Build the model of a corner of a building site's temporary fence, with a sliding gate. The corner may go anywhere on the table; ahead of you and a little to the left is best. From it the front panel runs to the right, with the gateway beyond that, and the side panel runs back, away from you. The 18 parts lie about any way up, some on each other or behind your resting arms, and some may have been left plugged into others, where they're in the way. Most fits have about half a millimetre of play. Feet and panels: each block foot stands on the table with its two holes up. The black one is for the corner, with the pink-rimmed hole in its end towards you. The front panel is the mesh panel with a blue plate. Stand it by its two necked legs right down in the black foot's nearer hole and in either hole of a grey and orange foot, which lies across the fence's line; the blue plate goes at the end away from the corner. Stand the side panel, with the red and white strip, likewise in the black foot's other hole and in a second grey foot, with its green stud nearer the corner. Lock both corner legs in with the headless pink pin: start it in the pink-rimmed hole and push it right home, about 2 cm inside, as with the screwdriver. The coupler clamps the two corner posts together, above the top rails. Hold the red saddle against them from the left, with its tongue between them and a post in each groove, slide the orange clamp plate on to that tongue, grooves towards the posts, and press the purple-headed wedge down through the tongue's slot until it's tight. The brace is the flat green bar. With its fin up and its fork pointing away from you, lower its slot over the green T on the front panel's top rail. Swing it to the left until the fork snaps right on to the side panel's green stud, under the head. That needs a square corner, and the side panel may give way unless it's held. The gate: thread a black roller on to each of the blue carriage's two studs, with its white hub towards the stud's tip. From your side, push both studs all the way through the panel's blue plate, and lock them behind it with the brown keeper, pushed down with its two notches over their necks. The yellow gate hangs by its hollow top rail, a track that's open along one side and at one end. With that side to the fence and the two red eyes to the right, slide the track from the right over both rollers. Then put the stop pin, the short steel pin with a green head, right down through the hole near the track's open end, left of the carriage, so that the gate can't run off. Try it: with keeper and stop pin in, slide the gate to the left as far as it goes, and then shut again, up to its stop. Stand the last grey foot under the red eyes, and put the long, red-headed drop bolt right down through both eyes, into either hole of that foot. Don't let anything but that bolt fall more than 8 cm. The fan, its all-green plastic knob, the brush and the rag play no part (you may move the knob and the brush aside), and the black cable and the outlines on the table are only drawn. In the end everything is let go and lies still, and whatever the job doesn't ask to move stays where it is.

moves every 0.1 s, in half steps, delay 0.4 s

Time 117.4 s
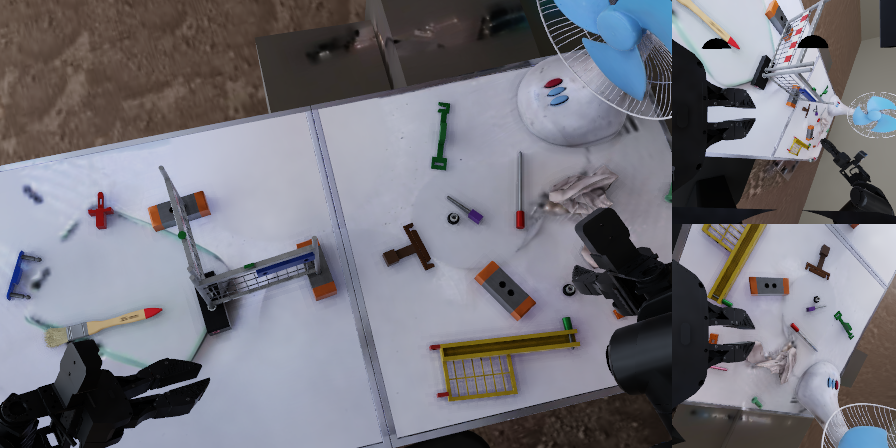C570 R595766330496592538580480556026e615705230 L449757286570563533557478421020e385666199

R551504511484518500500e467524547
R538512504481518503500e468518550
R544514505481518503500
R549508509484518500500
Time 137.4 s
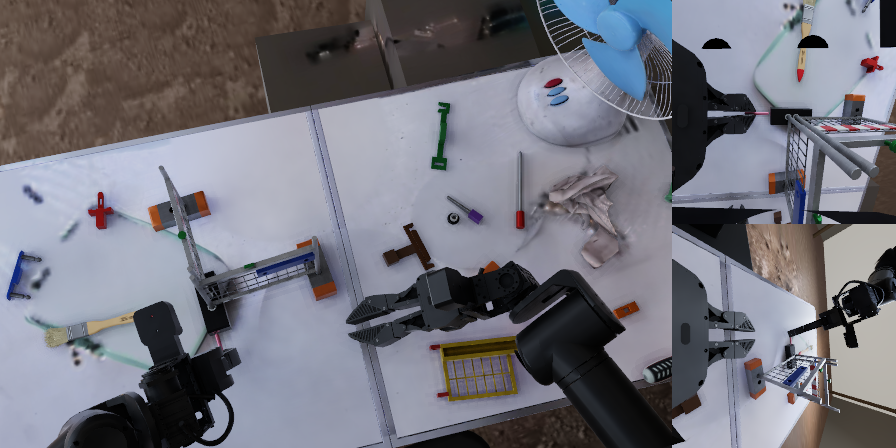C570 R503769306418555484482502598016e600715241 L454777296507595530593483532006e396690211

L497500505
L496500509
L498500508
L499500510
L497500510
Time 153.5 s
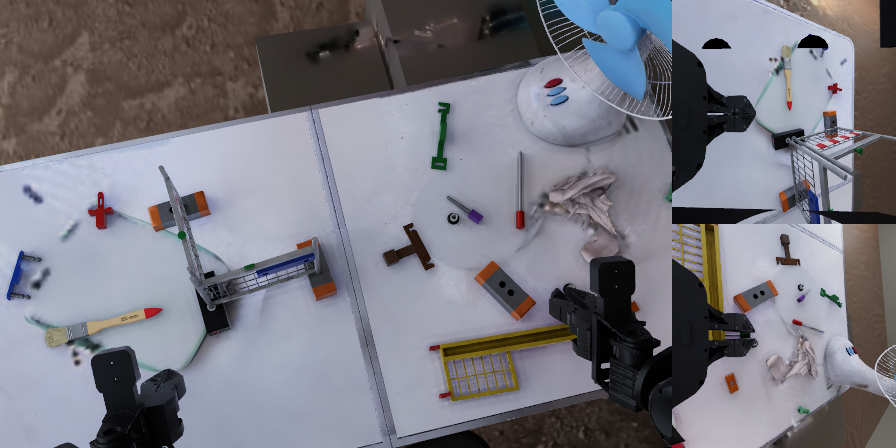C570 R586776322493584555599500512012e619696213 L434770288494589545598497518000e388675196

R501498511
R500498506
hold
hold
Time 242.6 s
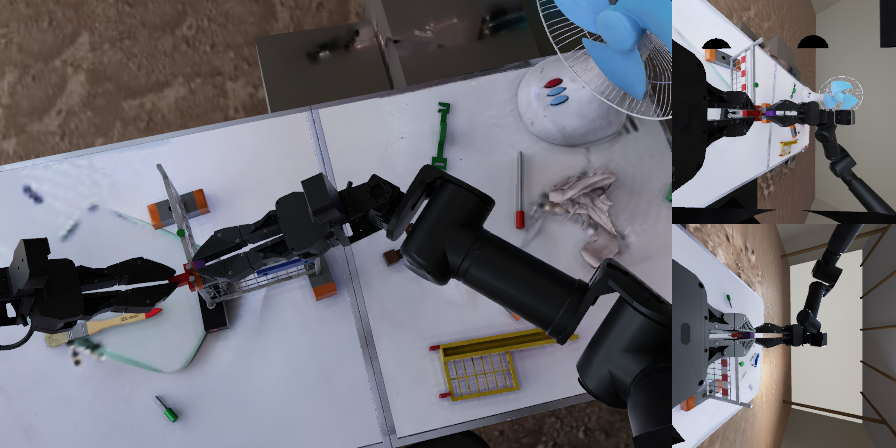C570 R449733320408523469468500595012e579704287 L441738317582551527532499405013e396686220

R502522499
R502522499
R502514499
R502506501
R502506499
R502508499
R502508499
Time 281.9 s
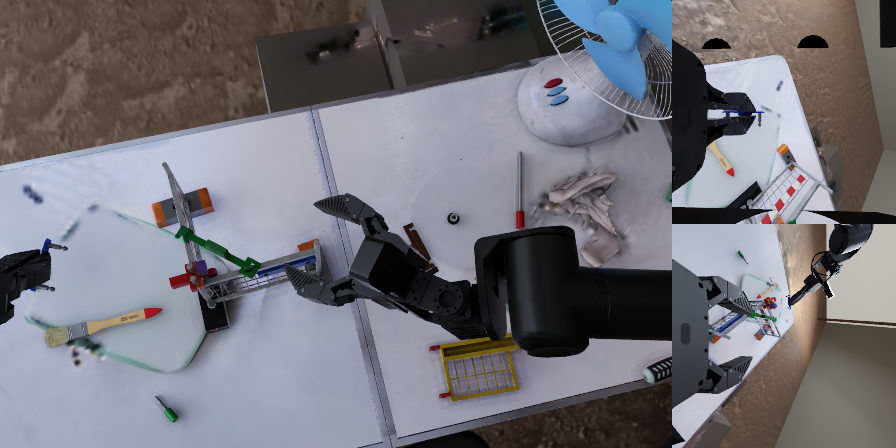C570 R482724328426549546543482589084e614682288 L386758331514581557598499479009e402697216

R455490492511494505500 L532460498507506489492
R446486494515492506500e463532499 L544452497508506486492
R436486485514490508500e455536496 L550444499510508484492
R459492491509494504500 L533458500507506489492
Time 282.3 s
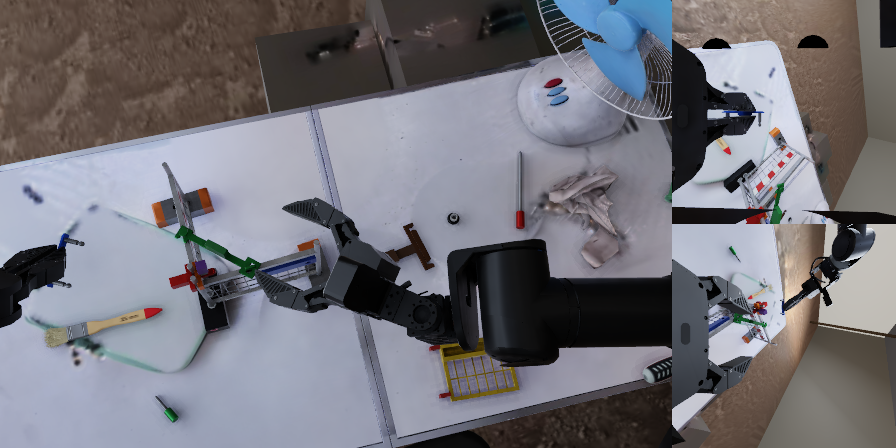C570 R472722326422542546539475589084e608688289 L395750330524576560596490474009e402697213

R457494491509494504500 L533460499507506489492
R446490492515492506500 L546450498508506486492
R435486487516490508500 L554444500510508484492
R456492493511494505500 L535458501507506489492
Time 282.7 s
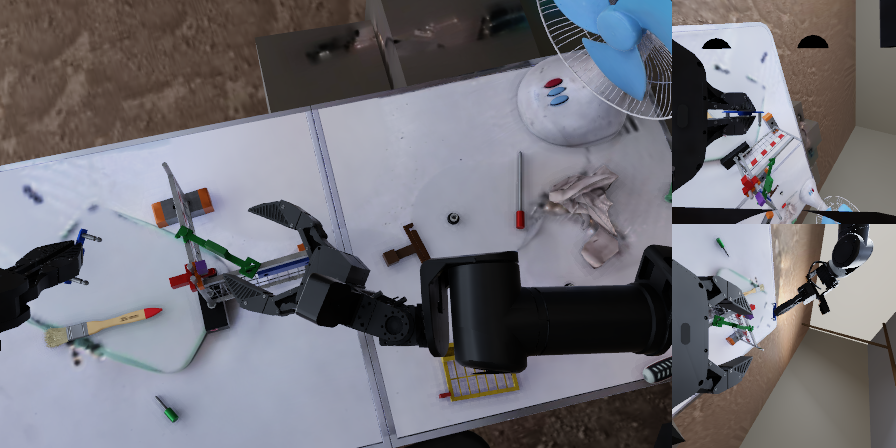C570 R462719325417534545535468588084e601693289 L405742329535571562593481469009e402698210

R456490493511494505500 L535460499507506489492
R446486492515492506500 L546450498507506487492e514516502
R439486488515490506500 L552446497510508486492e518518503
R456490493511494505500e466516495 L535458501509506490492
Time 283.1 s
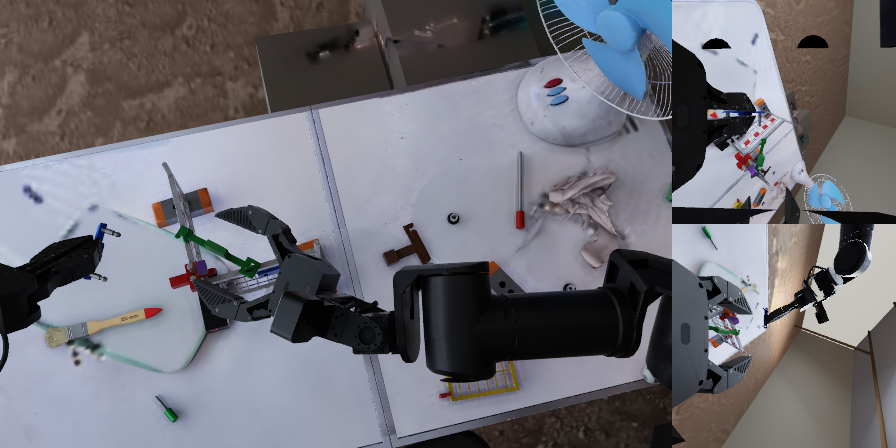C570 R452718323414526544532462587084e593696290 L414735329545564563589473463009e403699209

R480494499e484512492 L525466498506504491492
L527468499504504491492
R501500504 L525468500506504491492
L518472501505504495492
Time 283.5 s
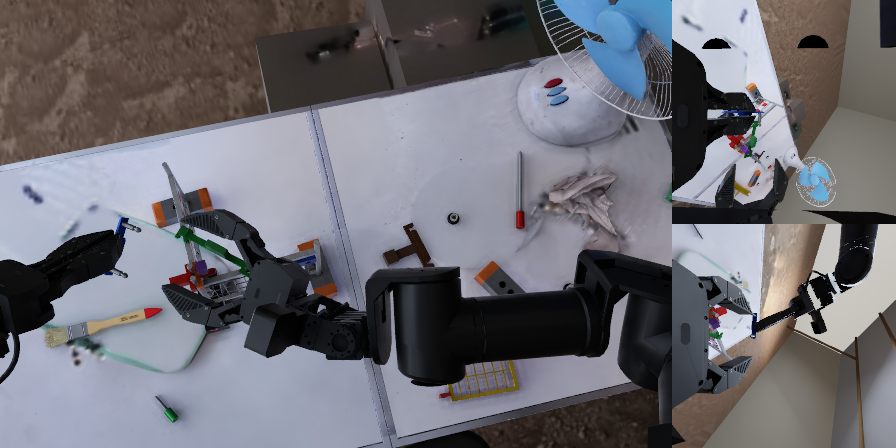C570 R442715321411519541529455584084e587698291 L424727328553556563585467458009e405702209

L515476500505502497492
L512480501503502497492
L508484500503502497492
L506484502
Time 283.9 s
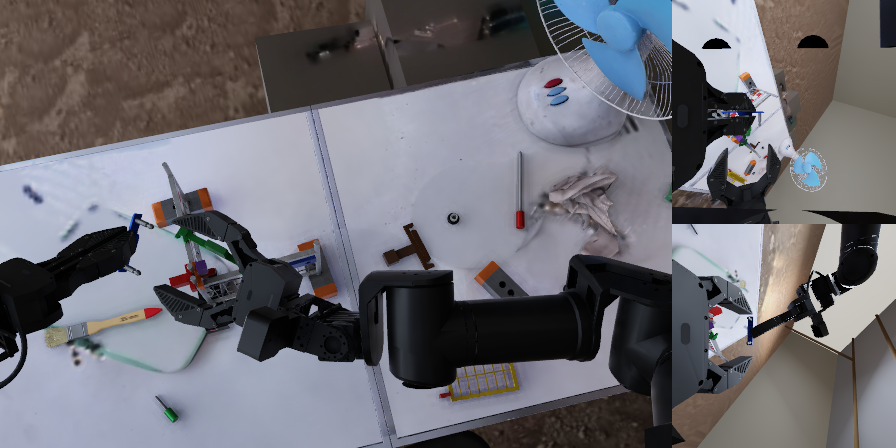C570 R440715320410517541529454584084e585700290 L429722328559551563581463455009e407703209

L506484502502500499492
L506484502503500497492
L506484502
L504488501504502499492
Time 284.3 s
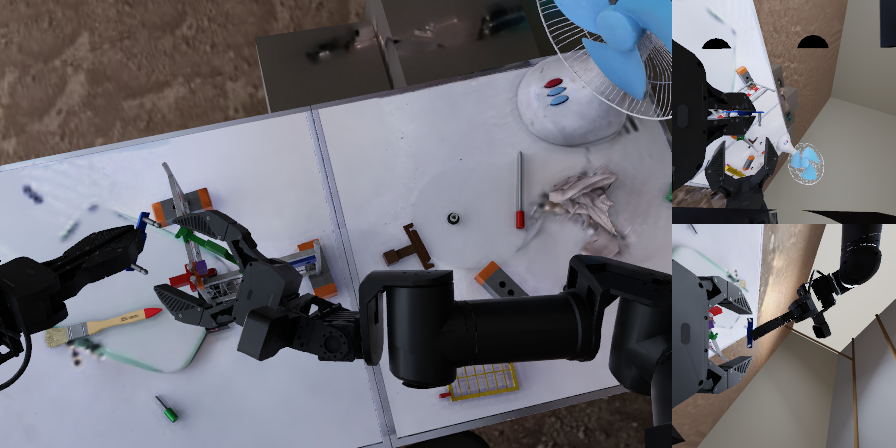C570 R440715321410517541529454584084e585700290 L432720327561549562579461453009e408704210

L499490502
L496494501
L496496501
L496494501
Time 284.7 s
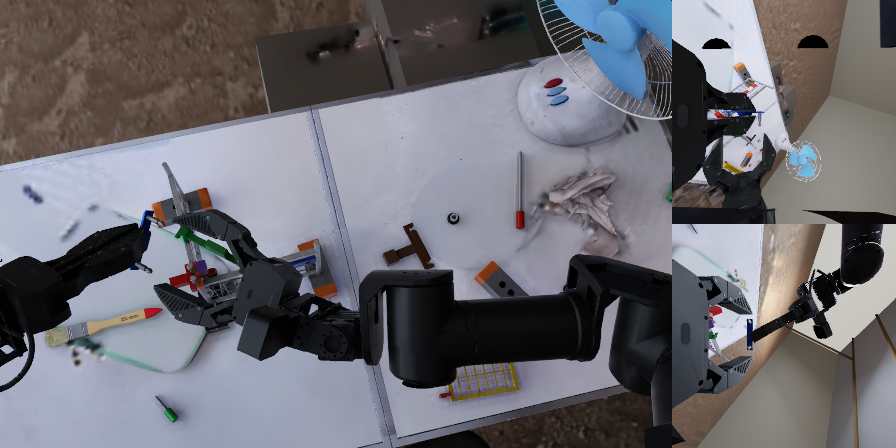C570 R440715321410517541529454584084e585700290 L434718327562547563578460452009e408704210

L496494501
L495494503
L496494501
L496494501
L495494503
L495494503
L496494501
L496494501
L495494503
R486502507 L495494503
R477504510499500498500 L495494503
R472502511 L495494503
R480498511 L495494503
R483500510 L496494501
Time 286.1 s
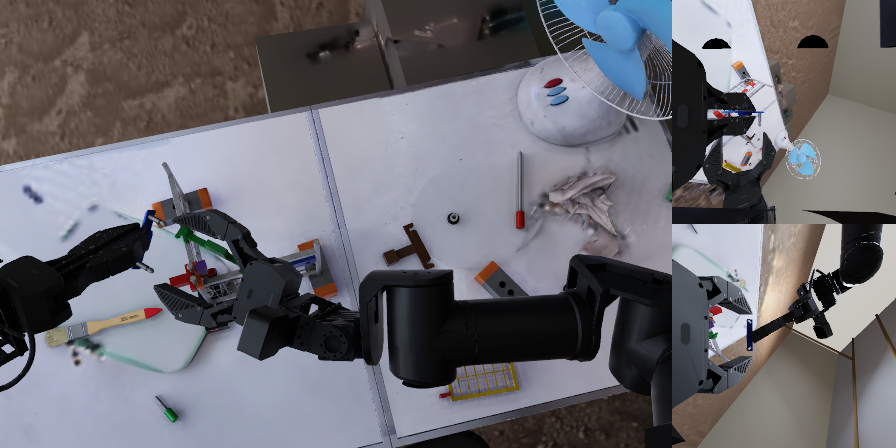C570 R440715321410517541529454584084e584700290 L434718327563546562578460451009e408704210

R485500509 L498496499
R486498507
R492498506
R491498504
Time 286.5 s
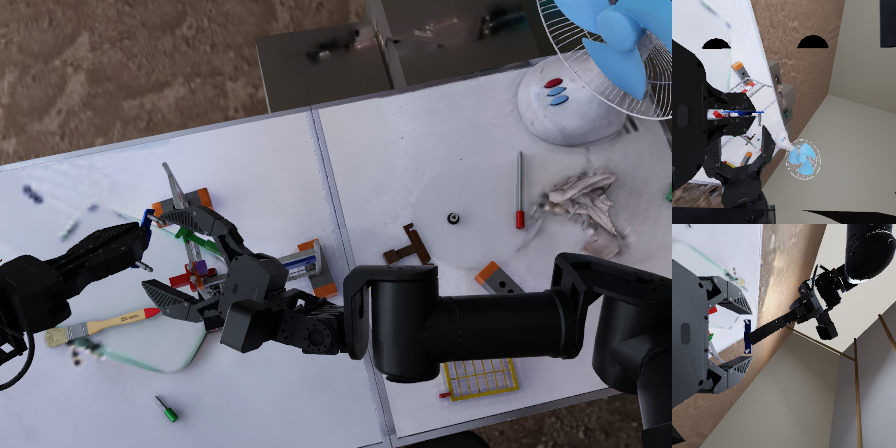C570 R436717323411519541529454584084e580700290 L434718327563546563578460451009e408704210

R490498506
R488498505
R490498506
R493498502500500500460
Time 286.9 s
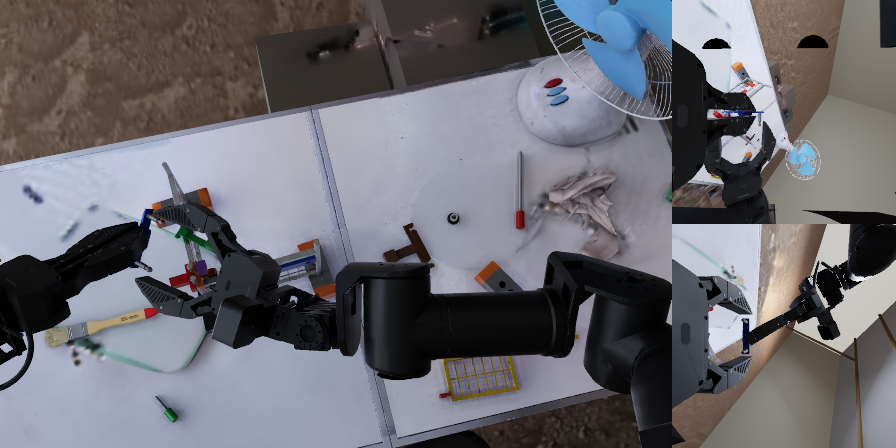C570 R434717324411519541529454584084e578701291 L434717327563546563578460451009e408704210

R498496501500500500460
R499496502500500500460
R498498499500500500460
R498498499500500500460
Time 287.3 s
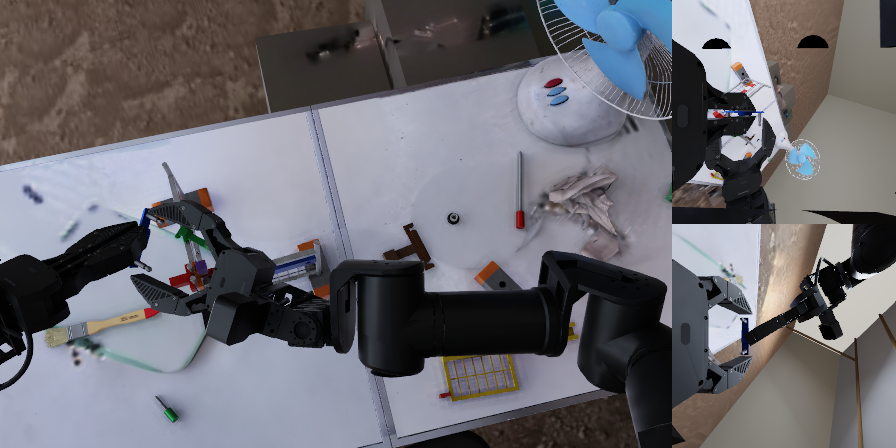C570 R432717324411519541529455584082e576701291 L434717327563546563578461451009e408704210

R498498499500500500460
hold
hold
hold
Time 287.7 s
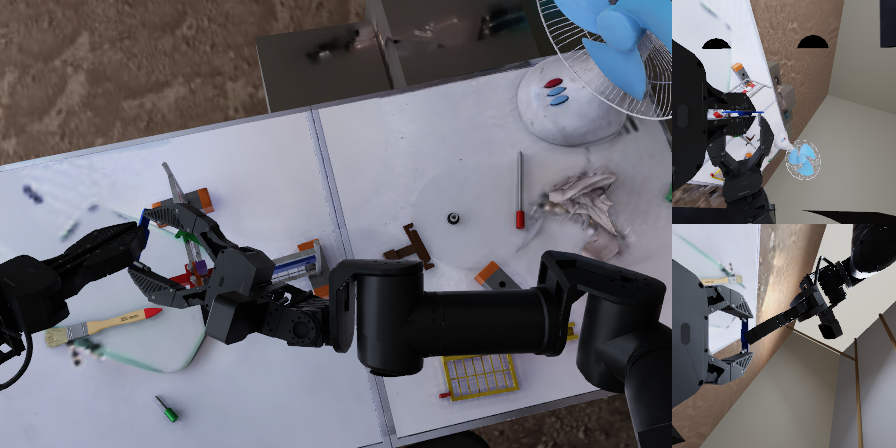C570 R432717325411519541529455584071e576701291 L434717327562546563578461451009e408704210

hold
L502500501498500499514
L502500501498500499512
L502500501500500500510
L496502501
L496502501
L496502501
L496502501
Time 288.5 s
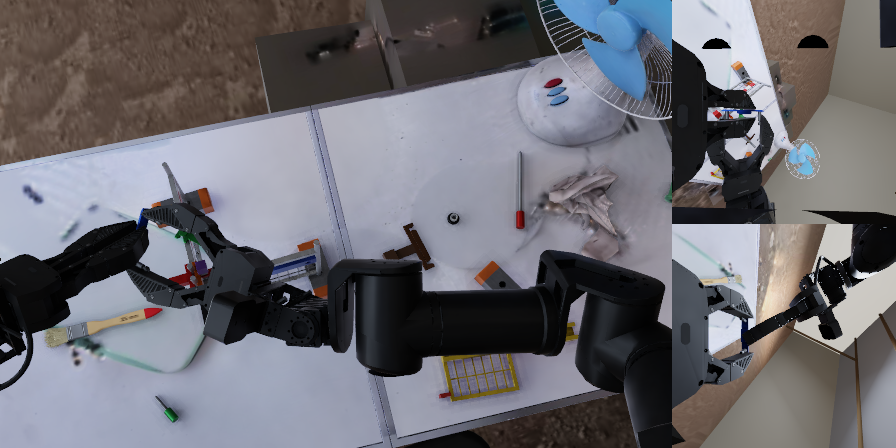C570 R431717325411519541529455584071e576701291 L434717327563546562578460451018e408704210

L482494491
L474488481
L471486478
L483494487
L486494490
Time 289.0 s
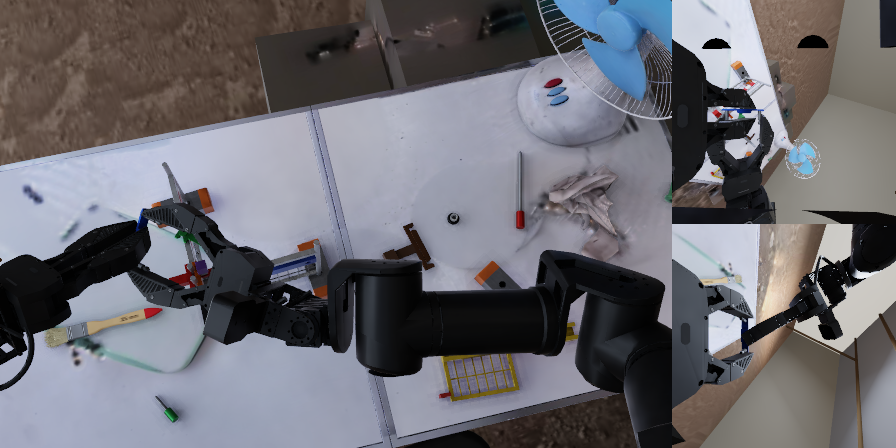C570 R431717325411519541529455584071e576701291 L434717327563546563577460451019e408704210

L487494488
L482494489
L486496492
L489496493
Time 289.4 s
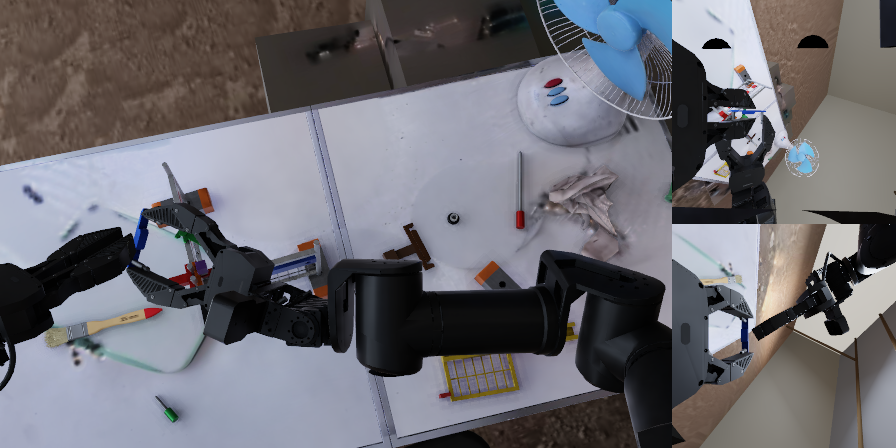C570 R432717325411519541529455584071e576701291 L431714324563546563578460451019e406703207

L489496493
L488496491
L488496491
L491500496
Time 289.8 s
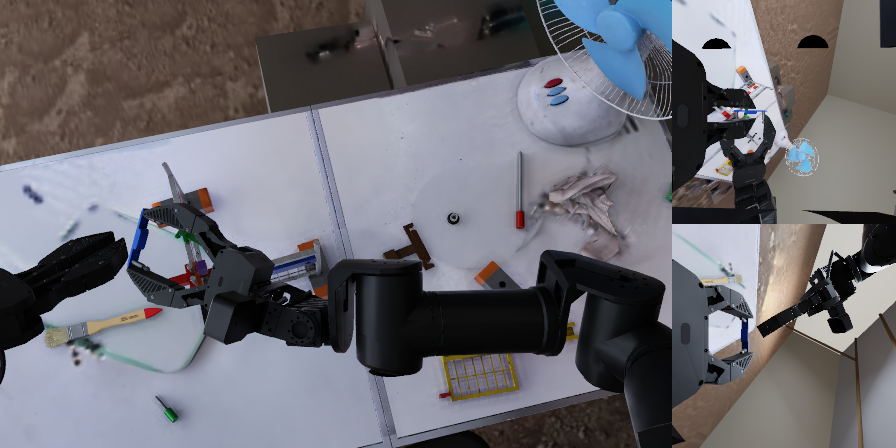C570 R432717325411519541529455584071e576701291 L429713322563546563578460451019e405702206

L494502498
L496502499
L496502499
L496502501
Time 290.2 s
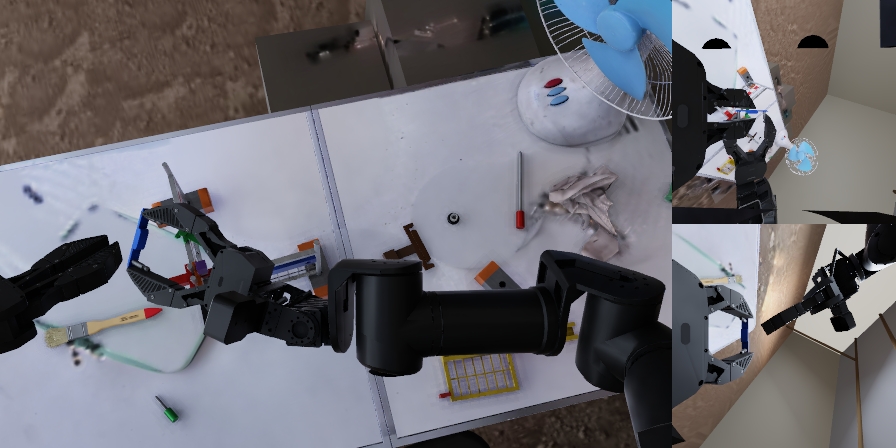C570 R432717325411519541529455584071e576701291 L427712320563546563578460451019e405701205

L496502501
L496502501
L496502501
L496502501
L496502499
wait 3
R524494488486506496490
R548488475471510492490
R556478469467512493490
R557476472467514493490
R551480472470512494490 L515514481509500504509
R543478478474510495490 L533530463520500511509
R536484483478508496490 L541538453520502510507
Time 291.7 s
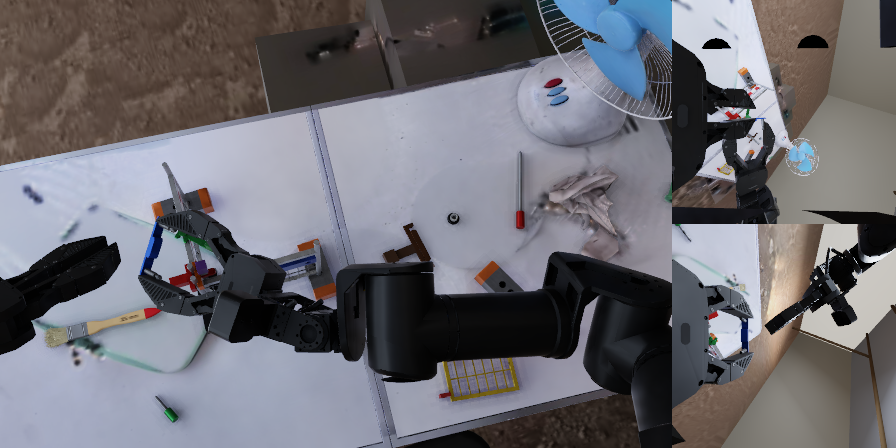C570 R438716321414528542532465588071e579701290 L427712320563546563578460451019e405702204

R532484482478506498490e495522474 L544538452520502510500
R534492480476506496490e491524471 L542538451522502512500
R532494482478508496490 L543538454520502510500
R530500479480506499490 L541538453520500510500
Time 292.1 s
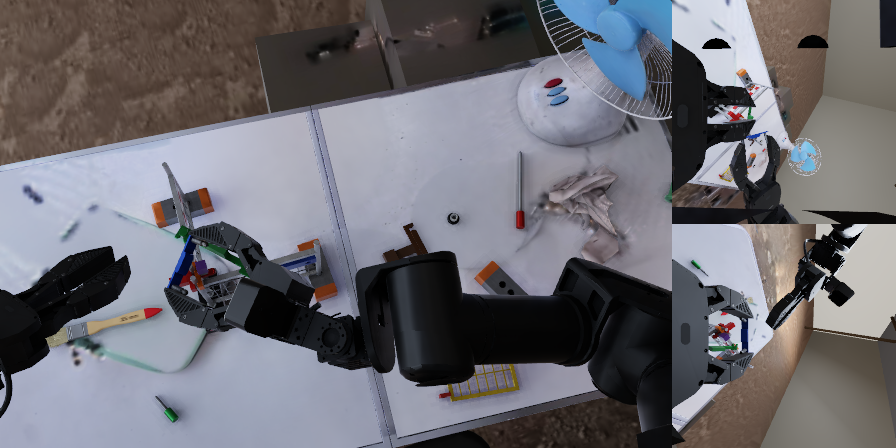C570 R448714316419541542537481591071e581703287 L430715316560544567580469448026e409705195

R530510473476502498490 L542538449522500510500
R529516475476502496490 L542536451520502510500
R524526471476498498490 L541538453520502510500
R522542462473494499490 L544538452522502510500
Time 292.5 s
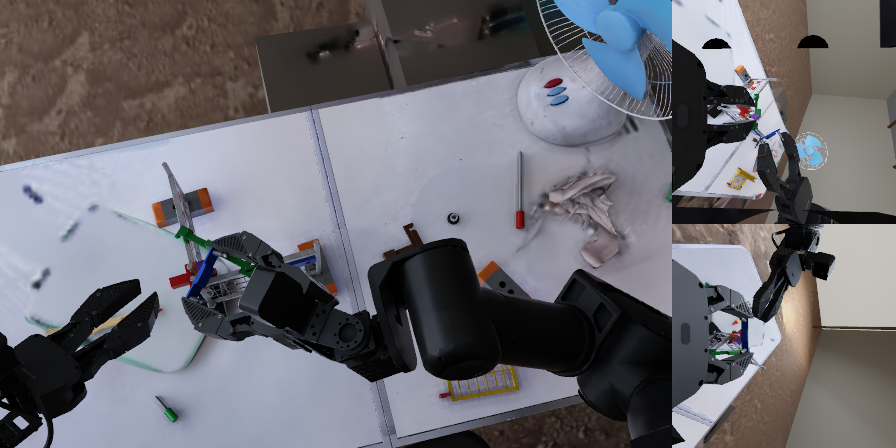C570 R454713312422550538541494591071e580707283 L438722308557538573581485444028e418708179

R524548465476496498490 L541542453519500507500
R522554464476494498490 L541542453519500507500
R520558458473492499490 L542542451522500510500
R522558464476494498490 L539540454518500509500
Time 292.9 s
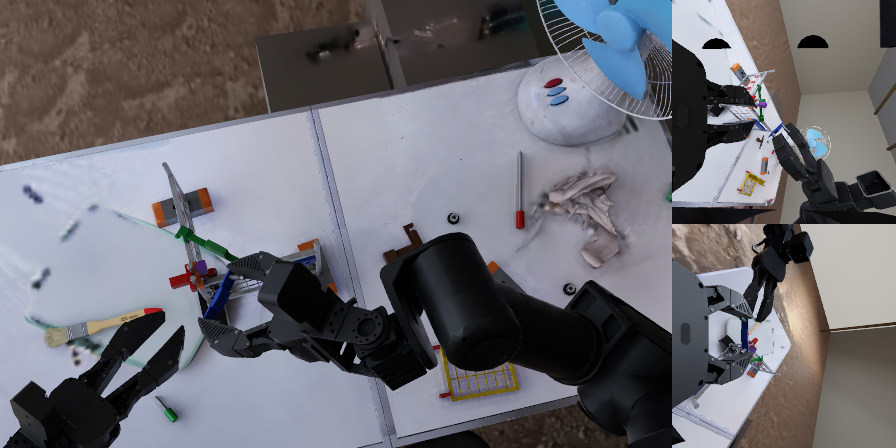C570 R459717305422557528539509591071e581709279 L445728299555530578581502442028e429709166

R520558462476492498490 L539540454518502509500
R520558462475492500490 L539538454520502510500
R519554466478494498490e524506473 L536540458519500507500
R513536481486496498490e510506480 L524526473512500503500
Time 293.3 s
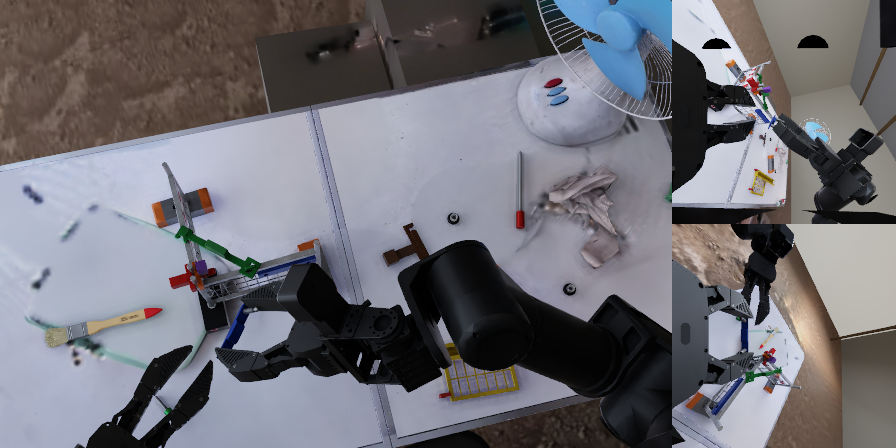C570 R463727296422561513535525591071e588710274 L453736289553521582580518443028e440708158

R508526484488498499490 L518520480508500502500
R509526482488498499490 L518516480509500504500e497496497
R510528480488496499490 L520518480509500504500e492496498
R508524486490496499490 L518516480507500504500
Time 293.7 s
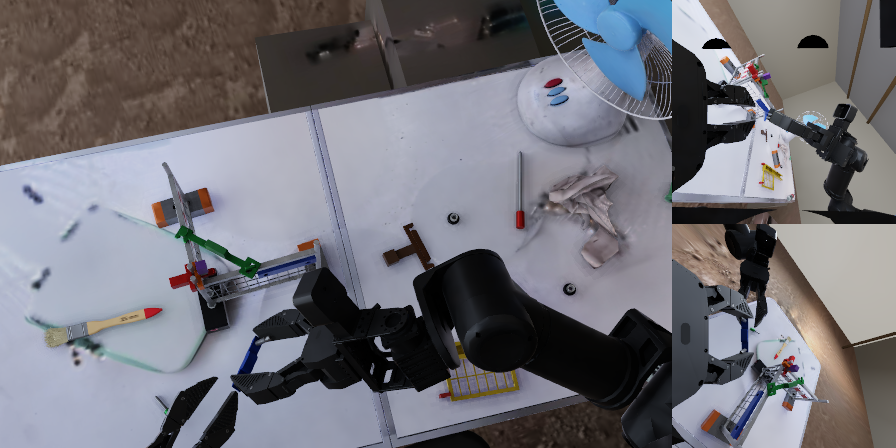C570 R466736289422562500530538588071e593710271 L460742281553514584578531446028e446708156

R507520487492498500490 L514514485506500502500
R507518489494498498490 L511510489504500501500
R505516489494498498490 L508508492504500501500
R504512491 L508504494506500502500e487500503
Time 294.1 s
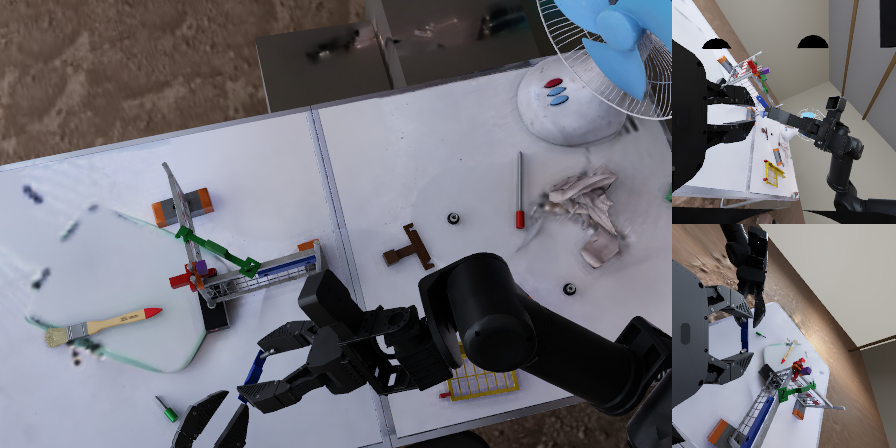C570 R468741286422562493527544585071e594710269 L464745277552510585577538448028e447708156

R504512491494498498490 L508506494e485498502
R504512491494498500490 L508506492504502501500
R504512493 L508506494
R503510495 L504504499
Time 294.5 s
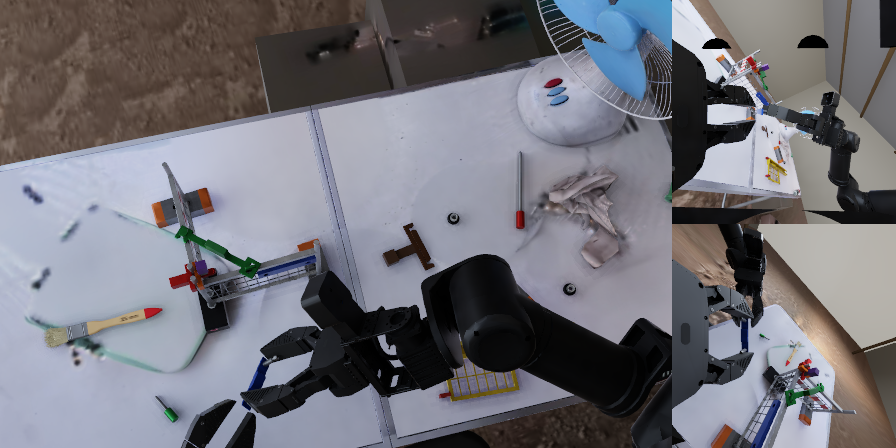C570 R468743284422562490526547584071e595710268 L465747275552508585576541450028e447709156

R502506494
hold
hold
hold
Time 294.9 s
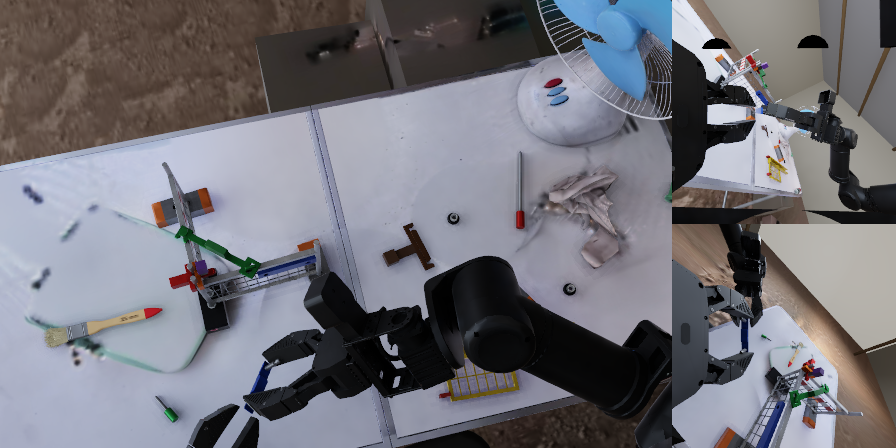C570 R469745283422561488525549583071e596710268 L466748274552507585576542450028e446709156

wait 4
L504500516501500502500
L509500527503502505500
L510500532503502505500
L506500522
L506500516e487504509
L507502514e486502507
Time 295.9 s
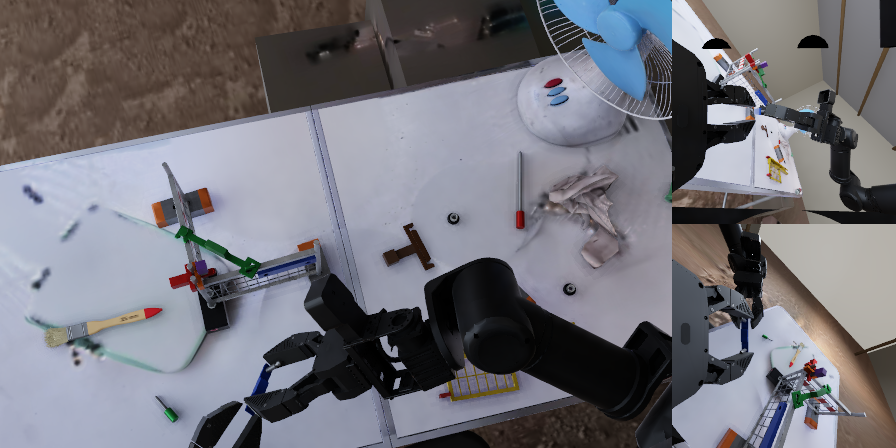C570 R469745282422561487526550583071e596710267 L468748275552506585575543450028e446709157

L507500512
L506500510
L504500509
L506500510
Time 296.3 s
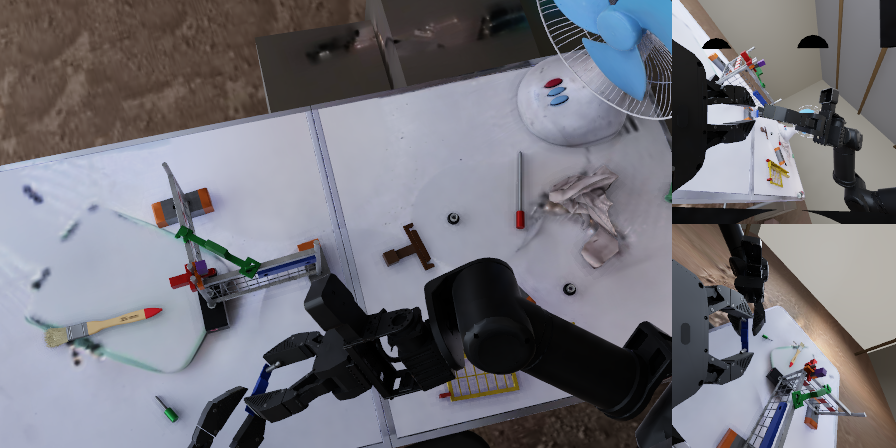C570 R469745282422561487526550583071e596710267 L469748280552506585574545451028e446711160

L505500512
L506500510e488500505
L503498505501500502473e487498503
L502500501501502502473
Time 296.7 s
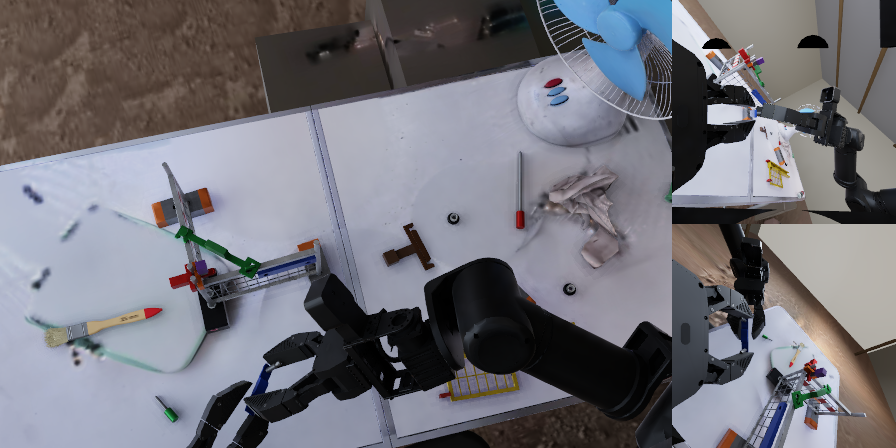C570 R469745282422561487526550583071e596710267 L470749282553506585574545450028e445712161

L500498500500500500480
L500498500500500500487
L500498500500500500487
L500498500500500500487
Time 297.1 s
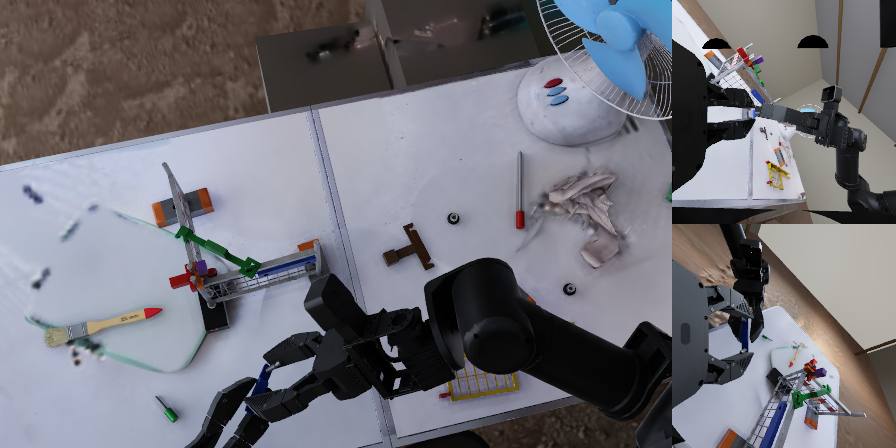C570 R469745282422561487526550583071e596710267 L471749283553506585574546451017e444712162

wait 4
R500500500498500499514
R500500500498500499512
R500500500500500500510
R501500504
R501500504
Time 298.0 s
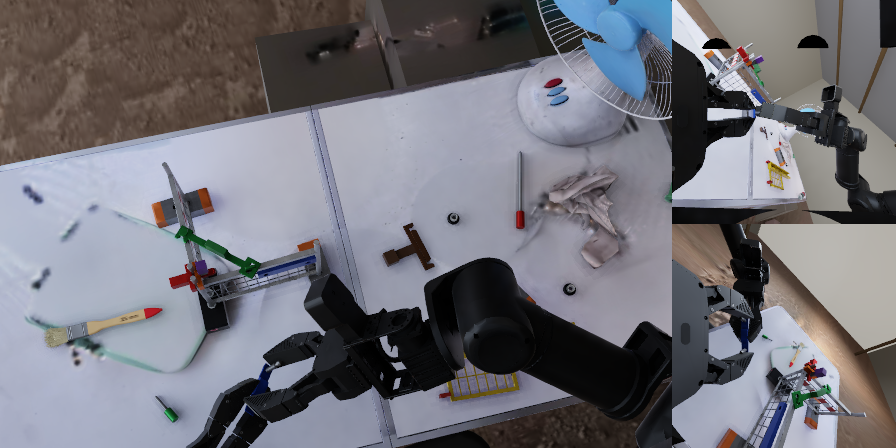C570 R469745282422561487526550583071e596710267 L471749283553507585574546450014e444712161

hold
hold
R517484505
R535470507
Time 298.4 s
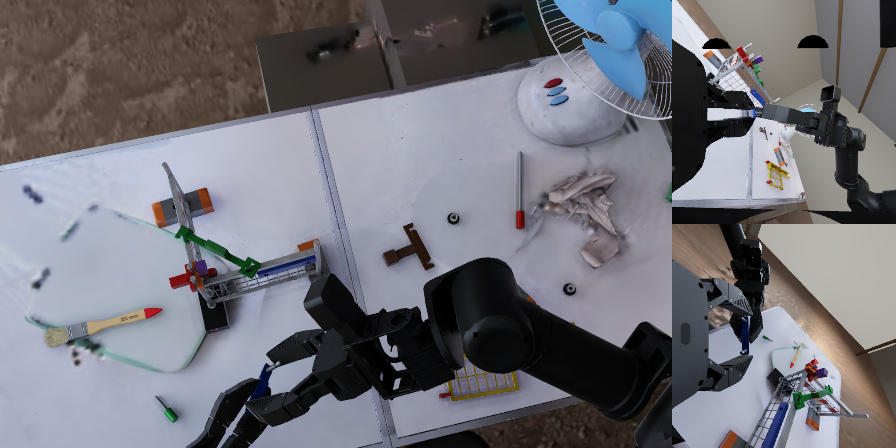C570 R469746282422561487526550583081e597710267 L471749283553507585574546450014e444712161

R546466514
R546468514
R528482510
R511496507
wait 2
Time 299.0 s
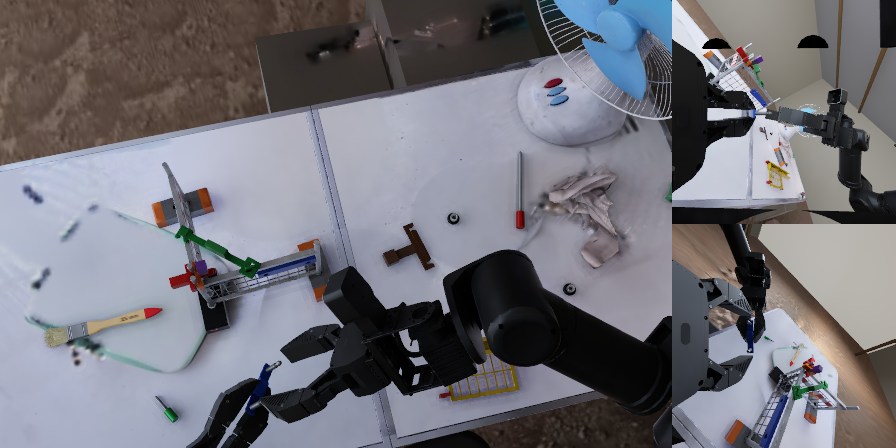C570 R475740283422561486525551582081e601708268 L471749283553507585574546450014e444712161

hold
R521510522502500492460 L475498493501498504490
R540520544504498485460 L450494487504496509490
R548522562505500481466 L434494483503494511490
R547520564505500481484 L437496481501494511490
